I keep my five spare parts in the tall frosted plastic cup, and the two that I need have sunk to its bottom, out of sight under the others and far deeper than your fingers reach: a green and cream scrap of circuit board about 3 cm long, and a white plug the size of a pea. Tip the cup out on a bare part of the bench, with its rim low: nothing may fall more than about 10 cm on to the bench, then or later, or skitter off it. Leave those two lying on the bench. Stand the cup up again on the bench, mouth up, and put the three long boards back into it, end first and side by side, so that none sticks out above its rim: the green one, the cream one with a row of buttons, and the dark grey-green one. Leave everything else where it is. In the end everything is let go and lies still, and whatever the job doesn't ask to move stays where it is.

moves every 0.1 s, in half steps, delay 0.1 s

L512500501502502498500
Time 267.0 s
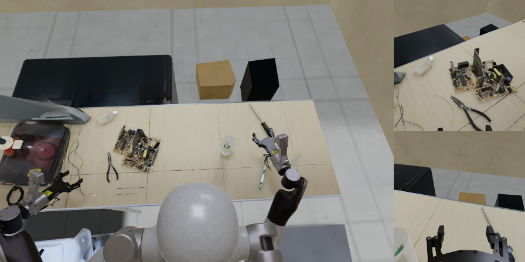C566 R584740353473528592596501528070e583763228 L368740297536560571589500455069e391703187

L524502505
L545504508504506497500
L563506510507510495500
L587508513511512491500
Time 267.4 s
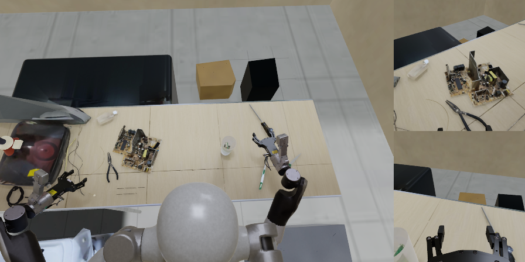C566 R584740353473528592596501528070e583763228 L376740298541557571587499451069e392705185

L605508517511514489500
L623510519513518490500
L634510521516520488500
L642512522516520486500
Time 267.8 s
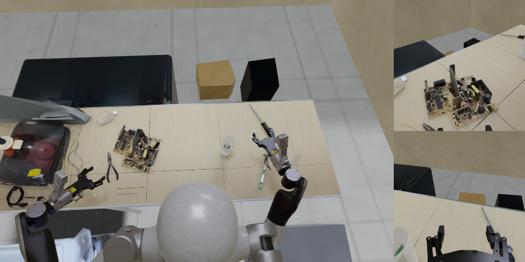C566 R584740353473528592596501528070e583763228 L399742302553547571581498441069e395709184

L642512522516520486500
L642510522516520488500
L642510522516520488500
L644514524514522488500
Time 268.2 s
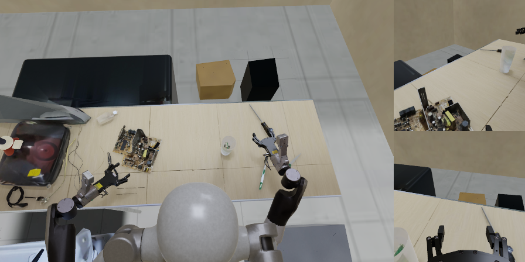C566 R584740353473528592596501528070e583763228 L427745307565534568573499431069e395713186

L642516526511522489500
L639520530507522493500
L639524530505520495500
L639528534504520499500
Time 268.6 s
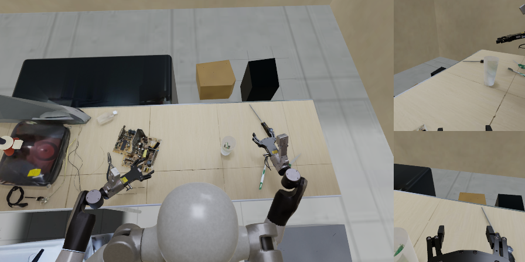C566 R584740353473528592596501528070e583763228 L455750314575526561563499423069e388717200

L637530535502522500500
L632534539502522502500
L629536545501520504500
L637532551502520502500e568640601
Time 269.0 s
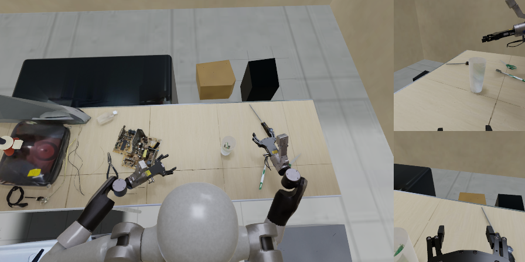C566 R584740353473528592596501528070e583763228 L480759320581529550553499415069e385725223

L644522554502520498500
L638520554502518498500
L633526549500518500500
L622526544500516500500
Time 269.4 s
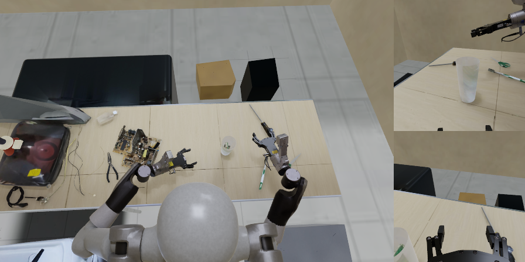C566 R584740353473528592596501528070e583763228 L507766330587530539541500409069e400746241

L610524540500514500500e591544576
L589522531500512500500e577530560
L575516526498510500500
L550512518500508500500
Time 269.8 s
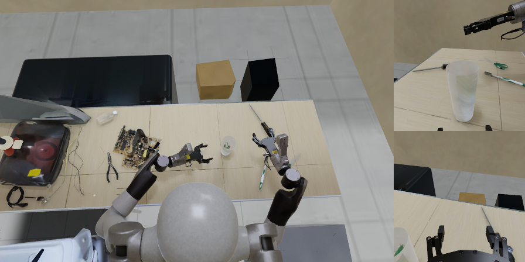C566 R584740353473528592596501528070e583763228 L525771337590530531533499406069e414753254

L535506512
L517504506
L508500503
hold
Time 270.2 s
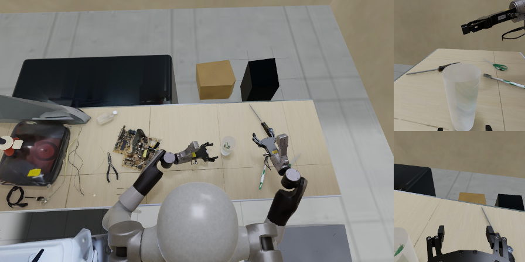C566 R584740353473528592596501528070e583763228 L530772338591530530531499405069e419754258

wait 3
L510506501
L518512504
L533520508500502502500
L543526511
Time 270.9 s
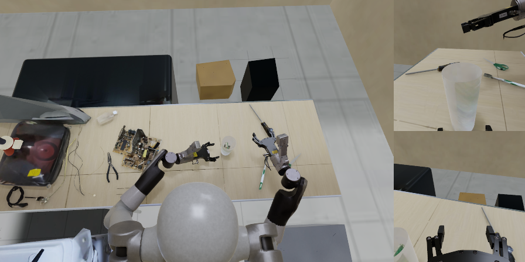C566 R584740353473528592596501528070e583763228 L533775339591531529531500405069e422754260

L547518512
L543512511
L541504511
L539504511
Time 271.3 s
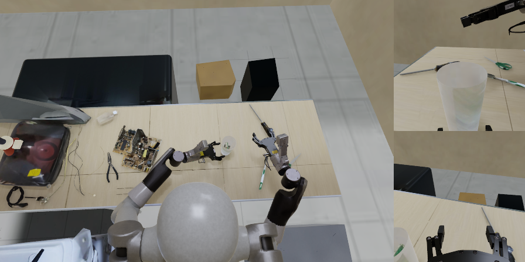C566 R584740353473528592596501528070e583763228 L542778341591531529531500405069e429755264

L533502510
L527500509
L517500506
L510500503
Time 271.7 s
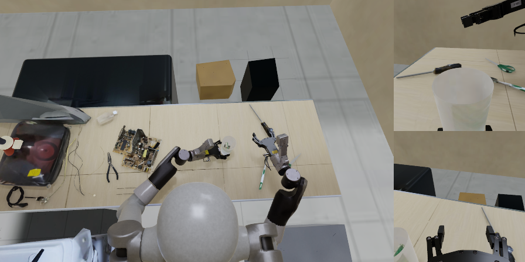C566 R584740353473528592596501528070e583763228 L547778343591531529530500405069e433755266

L504500500500500500460
L502500500500500500460
L500500500500500500460
L500500500500500500460
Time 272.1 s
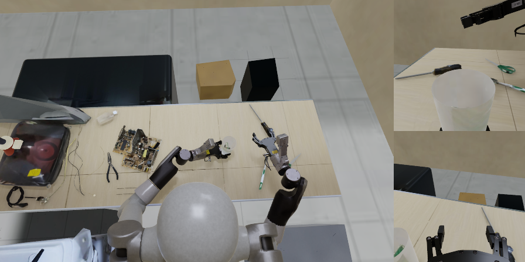C566 R584740353473528592596501528070e583763228 L548778343591531529530500405062e434755266

L500500500500500500460
L500492500
L500484500
L500468502
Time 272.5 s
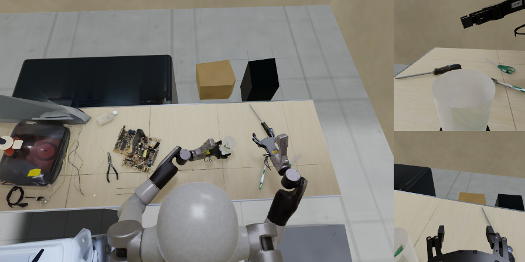C566 R584740353473528592596501528070e583763228 L548777343591531529530500405062e434755267

L498458504
L498470504
L498488502
hold
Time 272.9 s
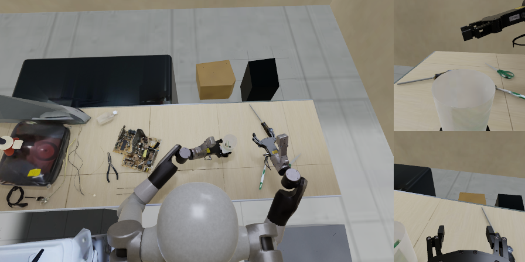C566 R584740353473528592596501528070e583763228 L548772343591531529530500405062e433754268

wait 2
L498494504503500504490
L497490508505500507490
L496486520516502516490
L492488529525504525490
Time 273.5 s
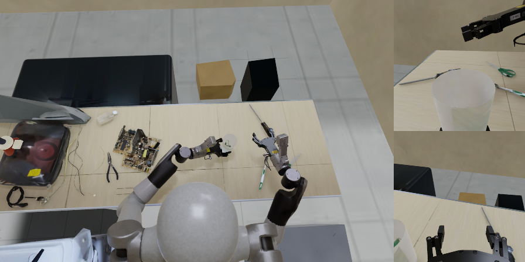C566 R584740353473528592596501528070e583763228 L547771345589535530530507405062e433752270

L491488537530506532490
L489492539532506534490
L489494539532506534490
L489496539532504534490
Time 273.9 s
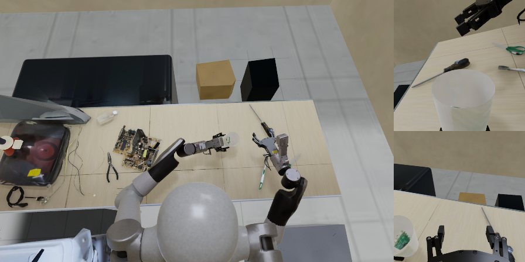C566 R584740353473528592596501528070e583763228 L545770353580548536522534408062e432746278

L489500539532504536490
L489502541532506536490
L491506539532506534490
L491508539532504534490
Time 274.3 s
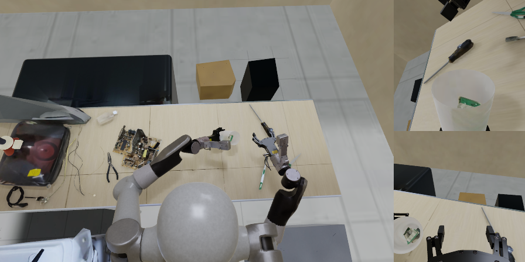C566 R584740353473528592596501528070e583763228 L542771361568557546507558419062e433738286

L491512539532504536490
L491510539532506536490
L491512539532506534490
L489512539532506534490e524480517
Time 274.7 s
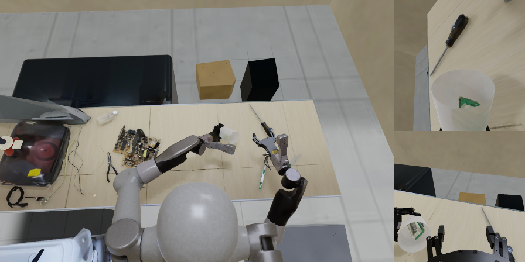C566 R584740353473528592596501528070e583763228 L540773369555560558488574434062e436732291

L489512539532504534490
L492512535530504534490
L497508526528504532490
L499502520529502530490
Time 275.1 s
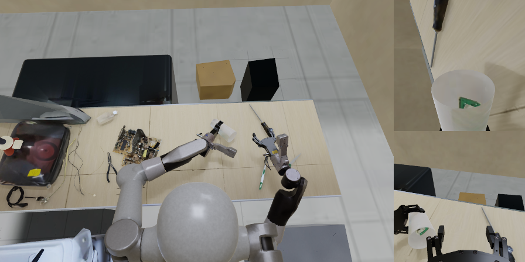C566 R584740353473528592596501528070e583763228 L537775376542558570467582452062e440728294

L505500505527502528490
L509496495525502525490
L503494490520502521490
L497492490518500516490
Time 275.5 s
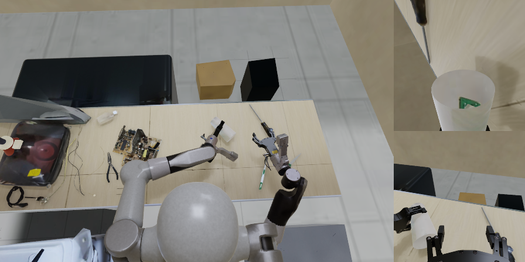C566 R584740353473528592596501528070e583763228 L538775377533551579452581467062e444725296

L485492492514500514490
L479492489511502509490
L469492494507500507490
L467496494505500507490
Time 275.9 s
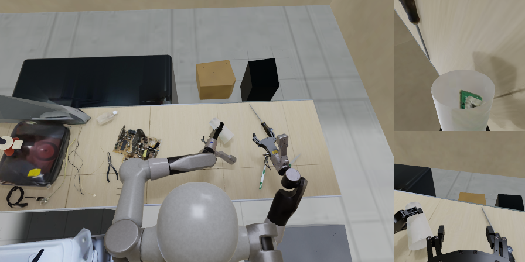C566 R584740353473528592596501528070e583763228 L534773375529547583446580474062e442723297

L468494496
L466496496504500502490e467506494
L464496497504500502490e467508492
L465502494502500502490
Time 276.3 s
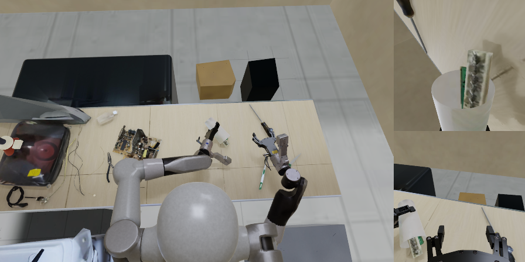C566 R584740353473528592596501528070e583763228 L527772374528545585444580476062e436723297

L467498494501500504490
L467498494503498504490
L466494496
L465498494503500504490
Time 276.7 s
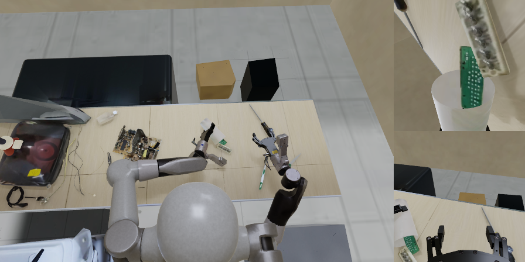C566 R584740353473528592596501528070e583763228 L521772373527544586443579478062e430722296

L464496496
L464496496503500504490e468508486
L466494496e470510484
L467502492502500502490
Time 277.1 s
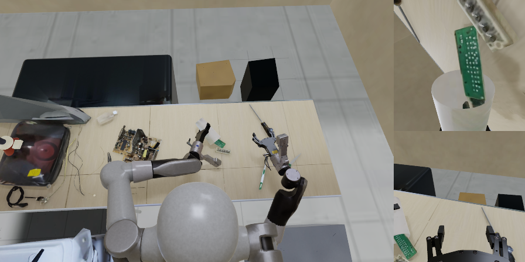C566 R584740353473528592596501528070e583763228 L514770372526542587441578480062e425722294

L467498494503500504490
L465500494503500504490
L466496496503500504490
L467496494505500505490
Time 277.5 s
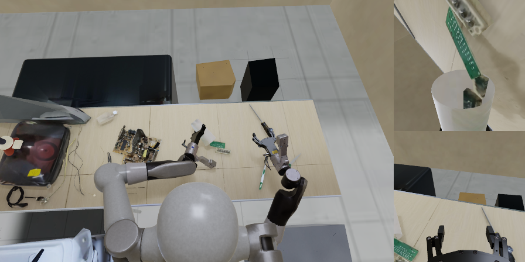C566 R584740353473528592596501528070e583763228 L508770371525541588439577482062e419722292

L467494494505500505490e472504484
L465496494505500505490e472508482
L465500492503498504490
L467498490505498507490
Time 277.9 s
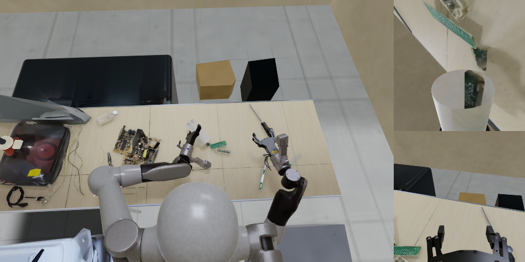C566 R584740353473528592596501528070e583763228 L501769370524538590436576485062e414721289

L467494490507500507490
L467492492507500507490
L467486490511500509490
L469482486512500514490e480500485
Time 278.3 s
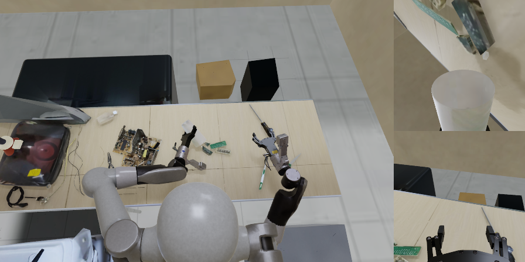C566 R584740353473528592596501528070e583763228 L495766368522533592432573490062e409720288

L471478486512500514490e478502483
L472480484509500511490
L474480483506498501490
L476480483503494492490
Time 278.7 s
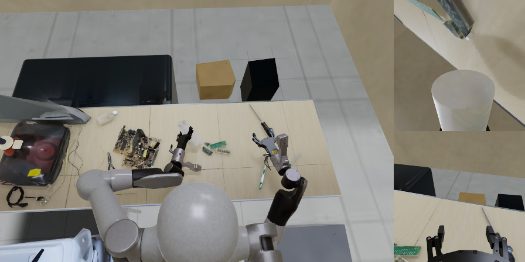C566 R584740353473528592596501528070e583763228 L489761365519527594428569495062e405720285

L480492467501488480490
L484500454498484468490e488558454
L489512444495482461490e491578440
L485520440493478457490
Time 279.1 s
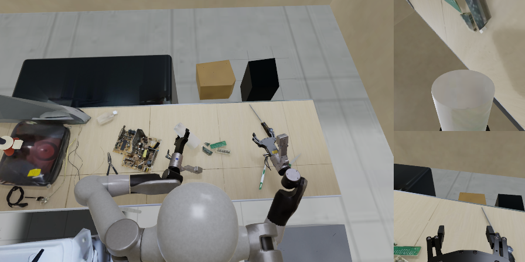C566 R584740353473528592596501528070e583763228 L486759357515523596444582489062e403726278

L490518438495480457490
L494514437497482457490e510596403
L490518436495480457490e520608372
L488526434491478457490
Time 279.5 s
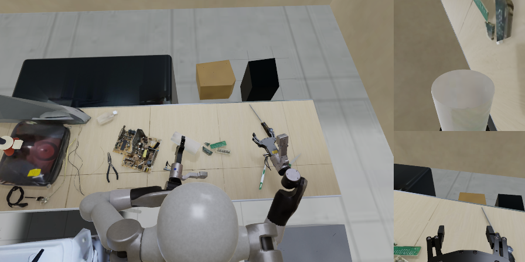C566 R584740353473528592596501528070e583763228 L484760346508520598474595483062e405742261

L488522434492478455490
L488520436494480455490e546562359
L489528442495482461490
L490536448494482467490
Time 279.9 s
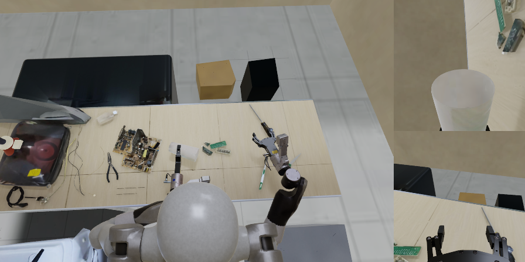C566 R584740353473528592596501528070e583763228 L482763334501521598506598479062e413755236

L494546467495488479490e547518397
L497558479496494487490e549512401
L494556487495496495490
L497542494
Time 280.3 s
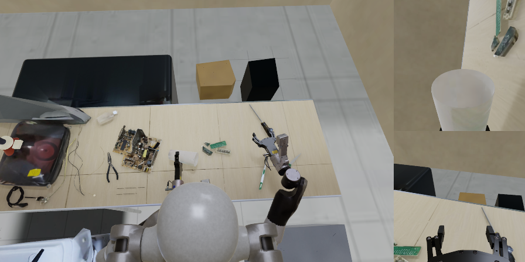C566 R584740353473528592596501528070e583763228 L481772330498523597518596478062e420758220

L500518498e520502470
L500508498e517500474
L499508496
hold
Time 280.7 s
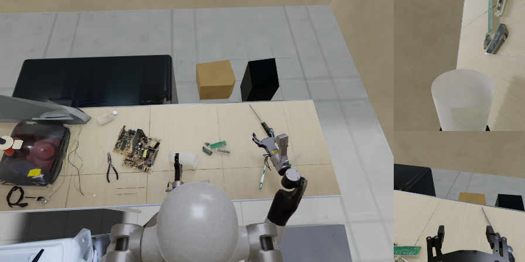C566 R584740353473528592596501528070e583763228 L481774330497523597517596478062e423759216

hold
hold
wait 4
R498502500498496498476
R496506498497490496476
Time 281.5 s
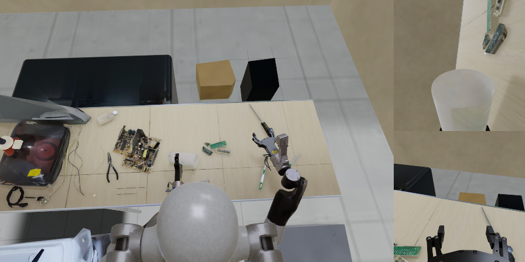C566 R584740353472528592596500529063e585762228 L481774329497523597517596477062e423759215

R492512497493480491483
R491516495490472487500
R491518495488468482500
R491518495488466480500
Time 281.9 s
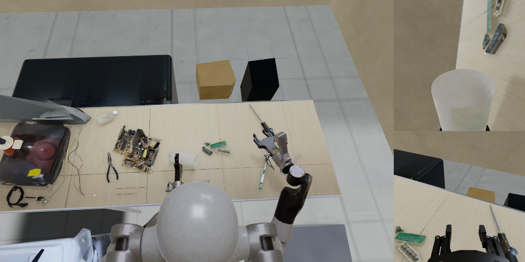C566 R582743352458536583589495546046e595757229 L481774329497523597517596477062e423759215

R491518495488466482500
R493518495486466482500
R493518495486466482500
R493516495488466480500
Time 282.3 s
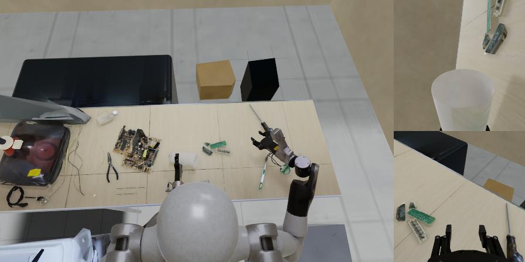C566 R579747351444549567573491567046e610746234 L481774329497523597517596477062e423759215

R491516495488466482500e569422531
R491516495488466482500e566414533
R499520496489466478500
R495518495488466480500
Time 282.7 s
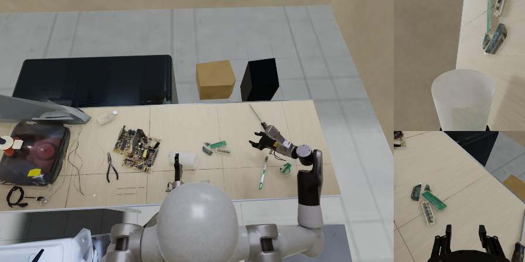C566 R576751349436561547553489584046e621732242 L481774329497523597517596477062e423759215

R494514497488468482500e530426552
R494512497488468482500e521434557
R500512496488466480500
R494506499490466483500
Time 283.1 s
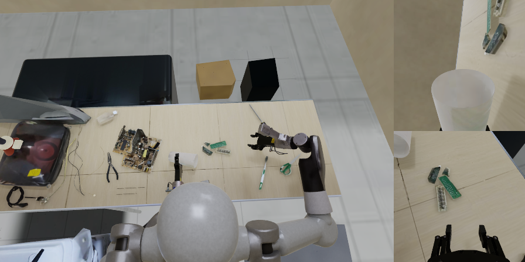C566 R574756346436573525529493595046e625720252 L481774329497523597517596477062e423759215

R492506501490468483500
R498506500490468481500
R488516499494474485500e496434550
R476528497495480489500e489468539
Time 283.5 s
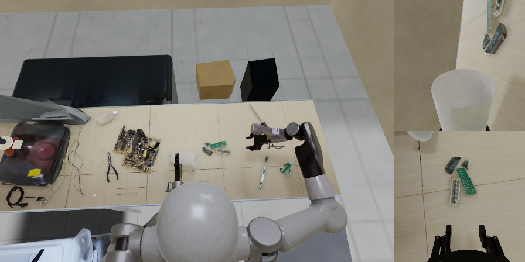C566 R571760345440580506508499600046e625709262 L481774329497523597517596477062e423759215

R451548492498496498500
R431566485500508504500
R429580473497512508500
R431580471497512508500
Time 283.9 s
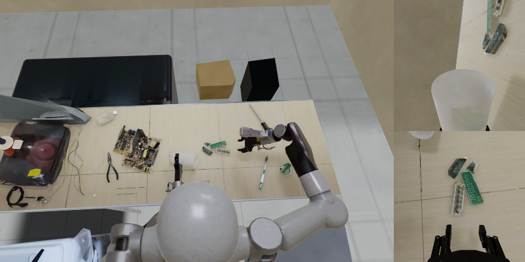C566 R558771344439578508511498599046e624708265 L481774329497523597517596477062e423759215

R451562476495508505500
R464542481496504503500
R483520492
R495508493
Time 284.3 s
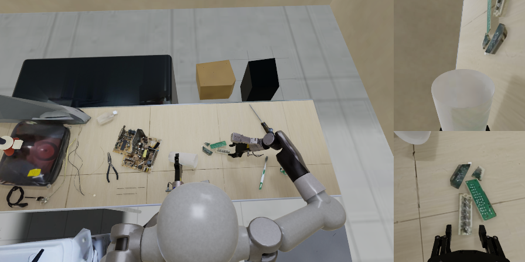C566 R551780341437577509515500599046e624711264 L481774329497523597517596477062e423759215

hold
hold
R500508500
R498512502500502500500
R498516502
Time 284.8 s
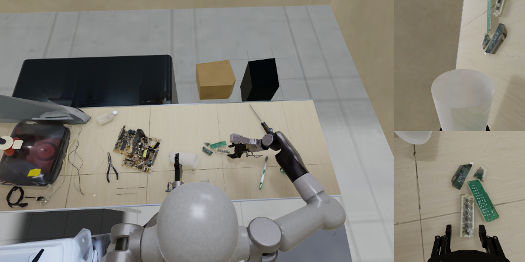C566 R550781341437577510515500599046e624712264 L481774329497523597517596477062e423759215

R498516502500504500500
R498516504
R498516502
R498516502
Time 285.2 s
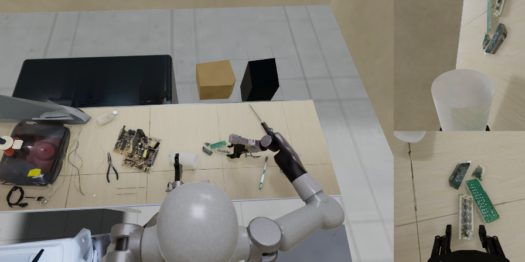C566 R550784342437577511517500599046e623713264 L481774329497523597517596477062e423759215

R500516504500502500500
R500512502
R500512500
R500514500
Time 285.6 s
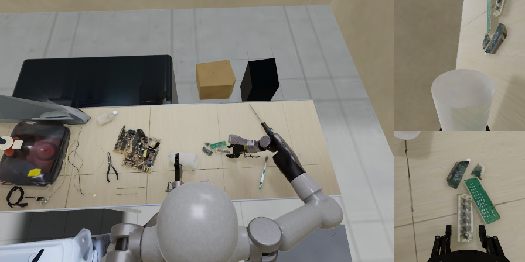C566 R549786342437577512518500598046e623714265 L481774329497523597517596477062e423759215

R502516500
R502516498
R502512498
R502510500
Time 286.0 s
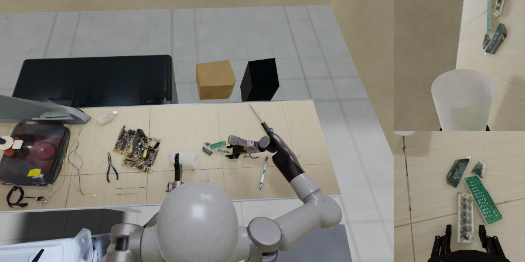C566 R549788342437577512518500598046e622715265 L481774329497523597517596477062e423759215

R502510500
R502510500
R502510500
R502510500
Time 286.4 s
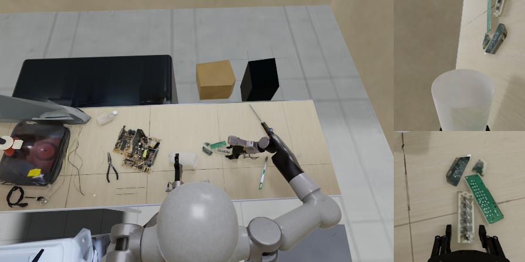C566 R549790343437577512518500598046e622715265 L481774329497523597517596477062e423759215

R502512498
R502510498
R504510497
R500500500500500500500
